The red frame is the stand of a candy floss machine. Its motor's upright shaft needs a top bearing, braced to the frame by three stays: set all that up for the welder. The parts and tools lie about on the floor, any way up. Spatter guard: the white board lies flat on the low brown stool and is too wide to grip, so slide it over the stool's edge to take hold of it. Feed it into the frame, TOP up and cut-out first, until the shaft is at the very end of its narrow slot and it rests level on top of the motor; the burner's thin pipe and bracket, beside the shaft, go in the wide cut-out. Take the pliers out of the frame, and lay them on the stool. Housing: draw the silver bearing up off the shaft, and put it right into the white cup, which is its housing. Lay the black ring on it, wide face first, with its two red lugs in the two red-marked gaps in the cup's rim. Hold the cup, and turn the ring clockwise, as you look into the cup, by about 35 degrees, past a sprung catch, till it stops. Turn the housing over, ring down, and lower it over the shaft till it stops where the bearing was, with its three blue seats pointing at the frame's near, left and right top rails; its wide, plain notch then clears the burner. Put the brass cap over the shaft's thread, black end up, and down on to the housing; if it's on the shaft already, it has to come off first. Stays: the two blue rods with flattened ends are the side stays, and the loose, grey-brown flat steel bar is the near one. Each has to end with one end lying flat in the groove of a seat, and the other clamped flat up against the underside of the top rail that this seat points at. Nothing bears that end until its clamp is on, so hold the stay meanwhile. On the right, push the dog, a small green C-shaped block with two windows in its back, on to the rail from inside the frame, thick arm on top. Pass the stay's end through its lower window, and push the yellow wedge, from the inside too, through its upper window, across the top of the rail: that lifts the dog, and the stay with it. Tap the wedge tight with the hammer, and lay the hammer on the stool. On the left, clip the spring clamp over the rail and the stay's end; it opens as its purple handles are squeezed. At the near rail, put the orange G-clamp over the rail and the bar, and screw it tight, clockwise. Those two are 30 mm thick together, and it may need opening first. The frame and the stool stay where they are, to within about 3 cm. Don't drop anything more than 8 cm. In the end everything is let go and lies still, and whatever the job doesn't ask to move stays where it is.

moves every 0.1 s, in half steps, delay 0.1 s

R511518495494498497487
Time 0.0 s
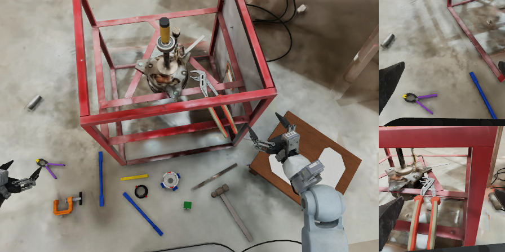C571 R567694321461523589592498540102e603707169 L370738291516557580598500480101e392696147

R521534491491496493487
R542564487481494488490e558434487
R552582487476492483500e576414492
R568606489469490478500
R574614491464488479500
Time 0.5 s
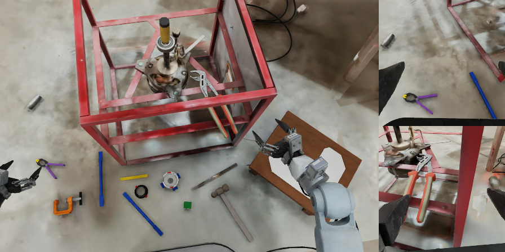C571 R574707318458539582588495547089e614695169 L370738291516557580598500480101e392696147

R583618497463488477500e582406549
R585618497463486477500e585398563
R588616493463484477500
R594614494463486475500
R596610490461486475500
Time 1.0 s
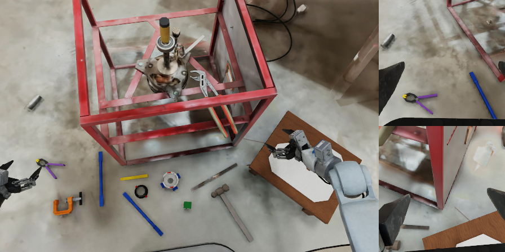C571 R592736317460570559580495560089e632674184 L370738291516557580598500480101e392696147

R597606484459486475500e542410608
R606600477459486473500e532412613
R607596467457484472500
R614590460457484470500
R619582457458484468500
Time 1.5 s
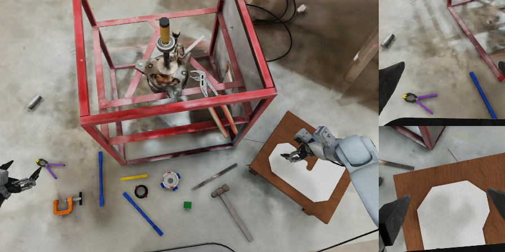C571 R616760312473593523569502573089e640654211 L370738291516557580598500480101e392696147

R602566459465488471500
R583552464471490476500
R558544469478492485500
R549540478483494488500
R533544482489498491500
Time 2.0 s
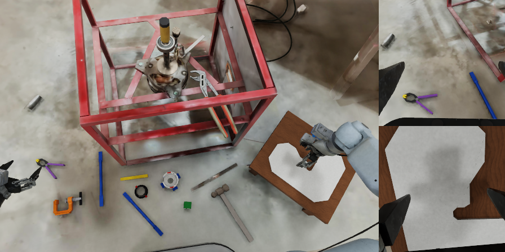C571 R635775304491599497561509578089e636644235 L370738291516557580598500480101e392696147

R519548490495500495500
R511546491
R511542493
R504532499
R502522502
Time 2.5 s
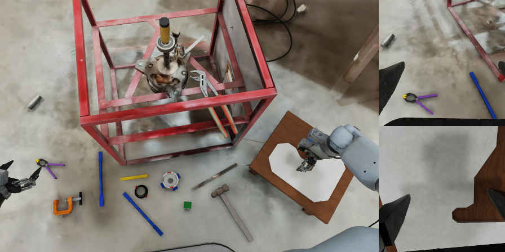C571 R638785302493600493561510578089e633645245 L370738291516557580598500480101e392696147

R504510502
R504502502
R501498504
R499498504
R499500504
hold
R499498504
R499498504
R499498504
hold
R499498504
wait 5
R498506502500498498500
R496510503
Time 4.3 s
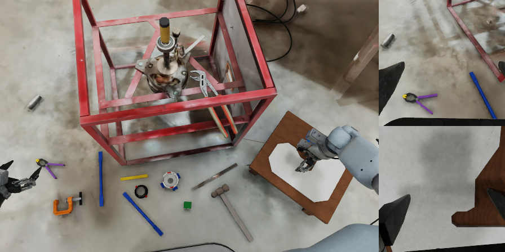C571 R639788302494600493561509578089e632647247 L370738291516557580598500480101e392696147

R494510503
R496510499
R500510500
R500508498
R500508498
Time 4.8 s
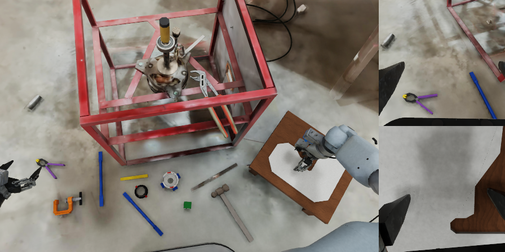C571 R638790303494600493561509579089e631647249 L370738291516557580598500480101e392696147

R500508498
R500508498
R500508498
R500508500
R500508500
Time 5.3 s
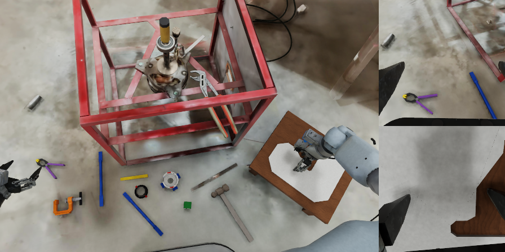C571 R638791303494600493561509579089e630648250 L370738291516557580598500480101e392696147

R500500500
hold
R500498500
hold
R501502496
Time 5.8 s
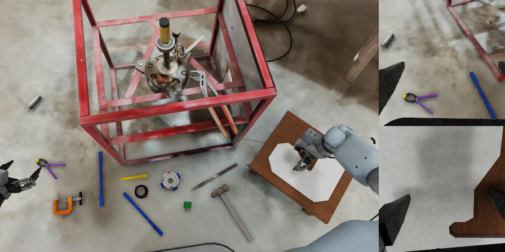C571 R638791303494600493561509579089e630648250 L370738291516557580598500480101e392696147

R501502494
R501502494
R488502482
R476506471498496500500
R464508467498492502500
R462510469500492502500
R460506465500494502500
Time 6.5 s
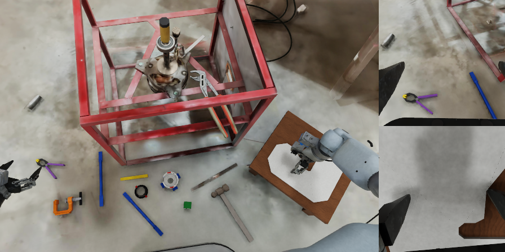C571 R634791300495600494559508581089e632647247 L370738291516557580598500480101e392696147

R457504460498492504500
R455506458496490503500
R459508458496492501500
R458504454496492501500
R454508450496490503500
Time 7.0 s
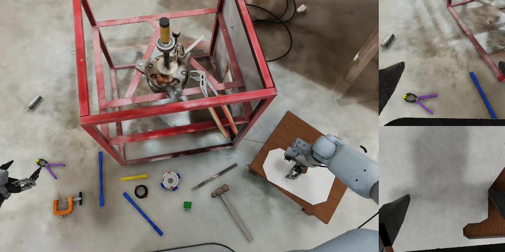C571 R627791294497600494554507584090e634646242 L370738291516557580598500480101e392696147

R460510454498490504500
R463510455496492503500
R460506448493494505500
R467502459495494505500
R476500465496496503500
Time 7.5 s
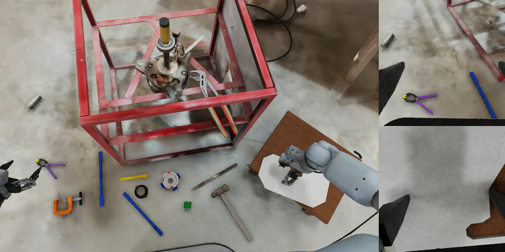C571 R621791289497600494549507587090e636646238 L370738291516557580598500480101e392696147

R483498472
R483502476498496502500
R486508480
R486508480e497496506
R486502480498496502500e500494502
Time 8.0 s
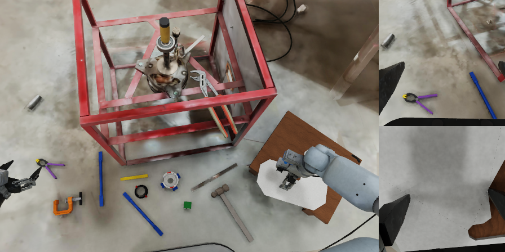C571 R618791285496600493547508588090e637646235 L370738291516557580598500480101e392696147

R489502478
R490502483
R493504489
R495504489
R500500500500500500500
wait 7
R493500519
R489502539
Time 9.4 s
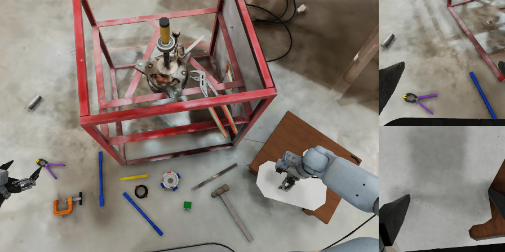C571 R617791284496600493545508589090e636645235 L370738291516557580598500480101e392696147

R472500557500496500500e475490567
R460498575502492500500e467490580
R448498588508486501500e463490584
R443496569506486499500
R417504582506478499500e454488605
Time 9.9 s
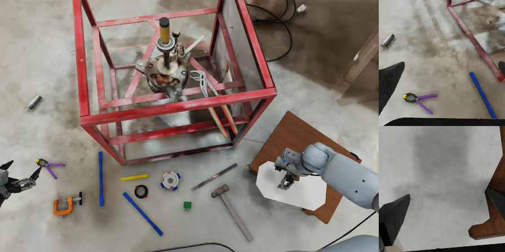C571 R616790284495599490548511587090e636645236 L370738291516557580598500480101e392696147

R393508591510474501500e448486618
R387512606512470502500e442482636
R380506620515468506500e445480630
R500500500500500500500
R500500500500500500500
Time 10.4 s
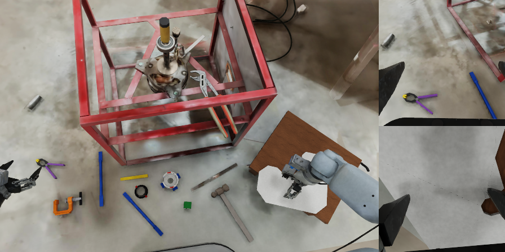C571 R622789272495599484556516581090e639647226 L370738291516557580598500480101e392696147

R493496537504492501500
R498496530
R508502503e499498506
hold
hold
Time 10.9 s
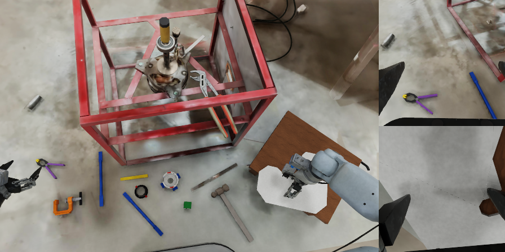C571 R622789275494599485555516582089e638647227 L370738291516557580598500480101e392696147

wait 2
R488492517502492498500
R470486532504484499500
R454488542506480501500
R454492546506478501500
R470498526502486500500
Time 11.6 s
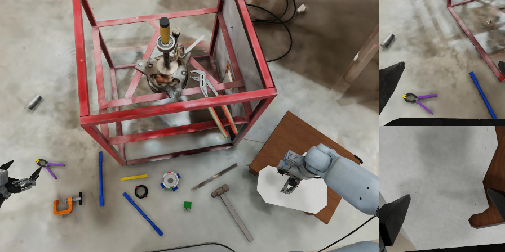C571 R617787279497599487548513587089e637645232 L370738291516557580598500480101e392696147

R473500521502488502500
R473502523504486501500
R472500527504488501500
R478500517502490502500e485488534
R484504514502492500500e486488532
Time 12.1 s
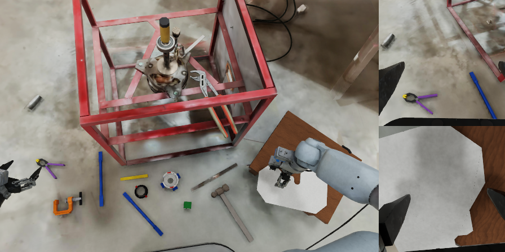C571 R610787287497599489536511593089e634643241 L370738291516557580598500480101e392696147

R490504513502494498500
R489504511500494500500
R489504509
R490504513502496500500
R490506513502494500500
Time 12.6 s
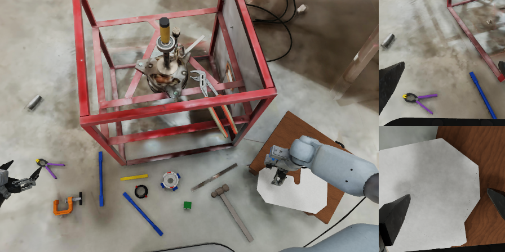C571 R607788289498599490531511594089e631641247 L370738291516557580598500480101e392696147

R491504509
R495500505
hold
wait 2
R496502503502500500500
R490506503504500502500
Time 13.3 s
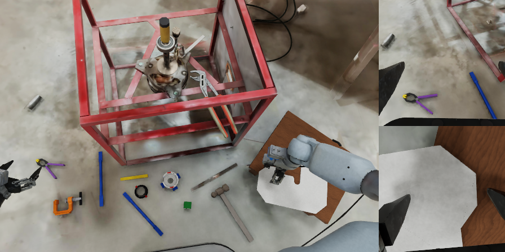C571 R605789291498600490529510595089e630641249 L370738291516557580598500480101e392696147

R490506499
R495506495
R496504498
R498504500
R498506500e492496513
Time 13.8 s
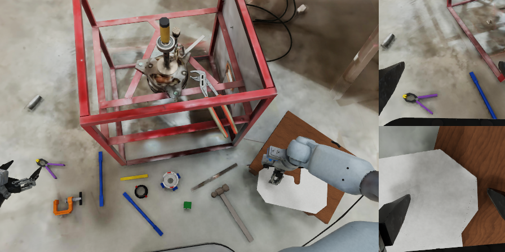C571 R604790290497600491529509595089e630642249 L370738291516557580598500480101e392696147

R500506502e492496515
R504504501
R502504502
R500504500
R500500500
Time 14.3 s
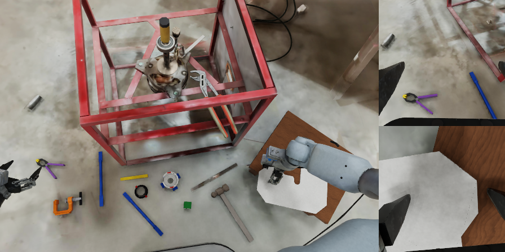C571 R604791291497600492529509595089e629641251 L370738291516557580598500480101e392696147

hold
R500498500
R500496500
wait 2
R501500496
hold
R498500486500498500500
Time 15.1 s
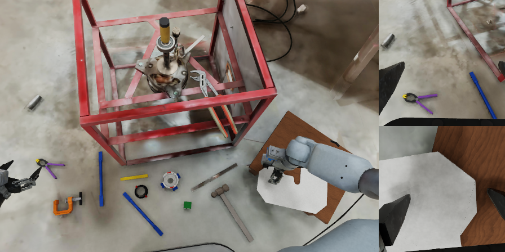C571 R604791291497600492529509595089e630641251 L370738291516557580598500480101e392696147

R497502475500496500500
R494506469500494500500
R494508469500494500500
R494506467498494500500
R493504461498494502500
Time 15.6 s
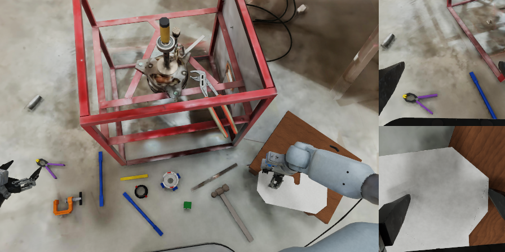C571 R604791287498600493525507596089e631641248 L370738291516557580598500480101e392696147

R494500455498494502500
R494498455496494501500
R495502461496494501500e503494490
R496506471
R497506473500496500500
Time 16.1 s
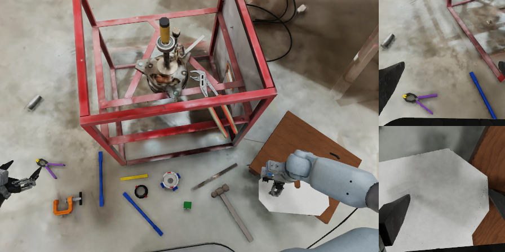C571 R603791279498600492520508598090e633641243 L370738291516557580598500480101e392696147

R497502475
R496500471
R497500473496498499500
R499504478498496500500e498496502
R499502478
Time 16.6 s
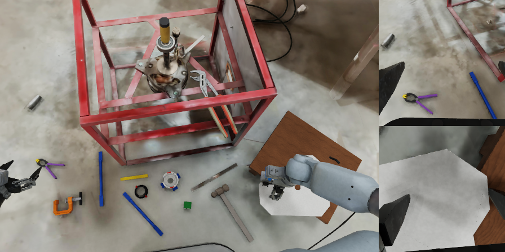C571 R603791276498600493517507598090e634641241 L370738291516557580598500480101e392696147

R501500480498498500500
R498500486
R499502494
R501504494
R501502496
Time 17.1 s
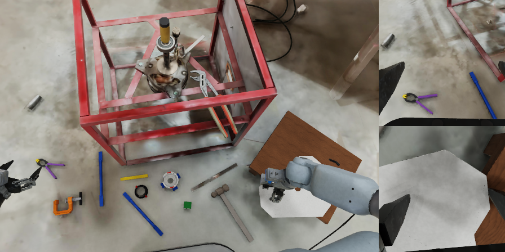C571 R603791273499600492516508598090e634640240 L370738291516557580598500480101e392696147

R500500500
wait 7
R500484500502500500460
R502466500504500499460
R503466494510502497467
R501474494516502498486
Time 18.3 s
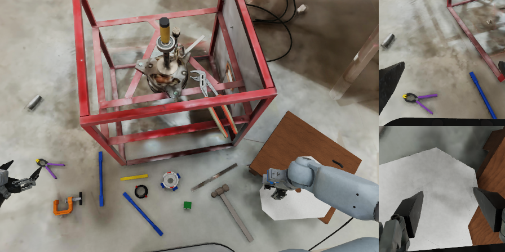C571 R604788273501600494516506599056e636639235 L370738291516557580598500480101e392696147

R500484486522504499500
R513486479527502493500
R519492460525502491500
R514496455525504493500
R516496456527504493500
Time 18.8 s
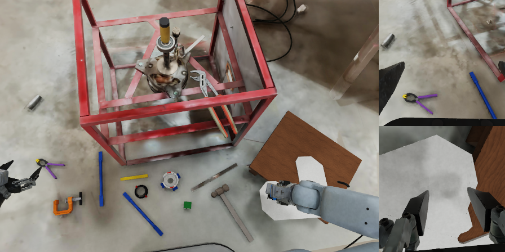C571 R607784270505598517519482597047e635629232 L370738291516557580598500480101e392696147

R514496455529504492500
R516496454529506492500
R516498452529506494500
R519498450531504492500
R519498448534504490500
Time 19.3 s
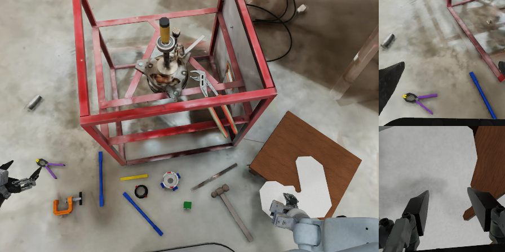C571 R613782262514588546520452585047e636633230 L370738291516557580598500480101e392696147

R523500445536506490500
R531500444540506489500
R534498440542508487500
R536498438544508486500
R536498440548506486500
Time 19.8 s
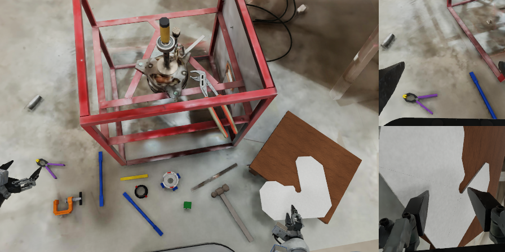C571 R618780251525562574518422559047e639654216 L370738291516557580598500480101e392696147

R540500441548506484500
R532510456540506485500
R538514471534508484500
R527524493532504484500
R520532501530504486500e421588397
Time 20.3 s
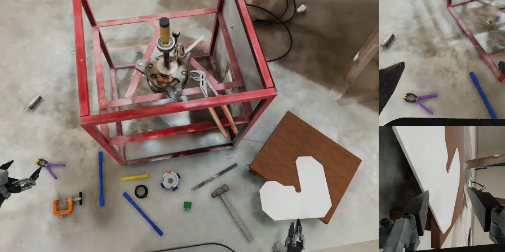C571 R623782241532528591511404525047e631677184 L370738291516557580598500480101e392696147

R515536506530504486500e407594411
R519534509530506486500
R527528524524508487500
R531518540515510490500e439564490
R526506546509508493500e463534491
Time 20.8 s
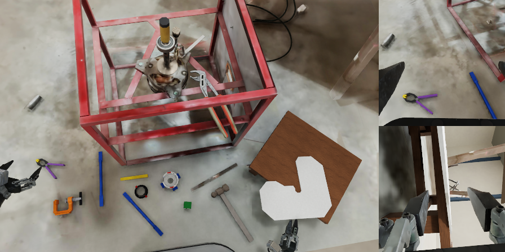C571 R626790244537503593502400503047e611698166 L370738291516557580598500480101e392696147

R525500538504508499500
R518496529
R509496521e482506486
R504496515e480504483
R508494501
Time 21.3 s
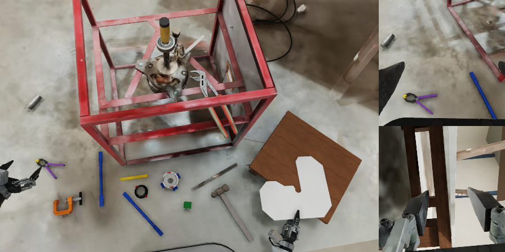C571 R629791251539500592501400500047e606702165 L370738291516557580598500480101e392696147

hold
hold
hold
R500498502500502498460
R500500502500502498460
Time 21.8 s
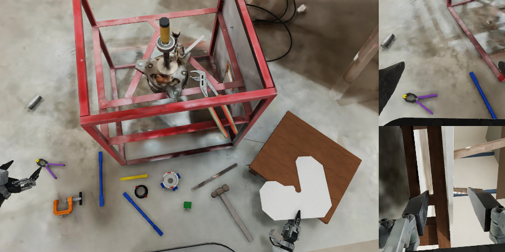C571 R630791251541500591500400500041e605702164 L370738291516557580598500480101e392696147

R498500502500500500465
R500500500500500500484
hold
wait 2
R500478502
R500454502
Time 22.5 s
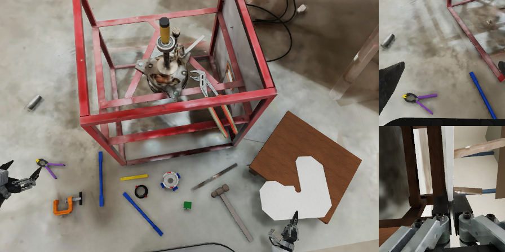C571 R630790251541500591500400500004e605701163 L370738291516557580598500480101e392696147

R500440500
R500438502e500454456
R498462502e487474464
R504478499
R504492502
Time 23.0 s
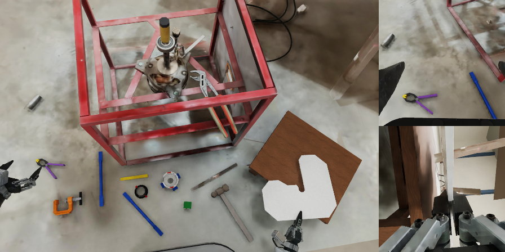C571 R630780251541501591500400501004e607693157 L370738291516557580598500480101e392696147

R501494504
R502496502
R502494502
R500496502
R500496502
R500496502
R500496502
R500496502
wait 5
R491488511501502508497
R483476520500504516497
R463452540500506532497
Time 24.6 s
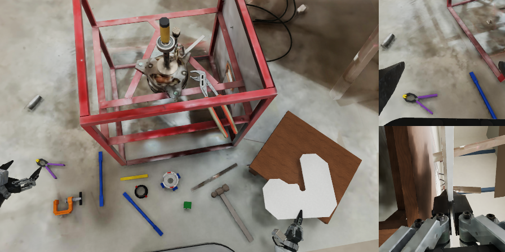C571 R629778253542502591504400500004e607691156 L370738291516557580598500480101e392696147

R449434552501508542497e507440465
R428418561502508551497e503436464
R426412559501512555497
R419410552501508557497
R415410546502506559497
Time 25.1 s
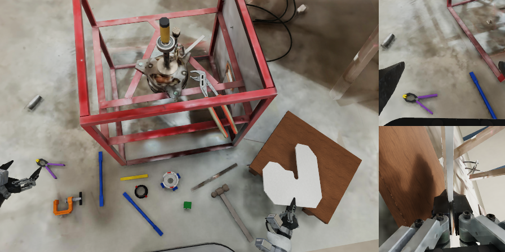C571 R616763264546522586543410500004e610676150 L370738291516557580598500480101e392696147

R416418529502502559498
R415422521504500559497
R417434503503496557497
R416442493503494557497
R416460479501492557497
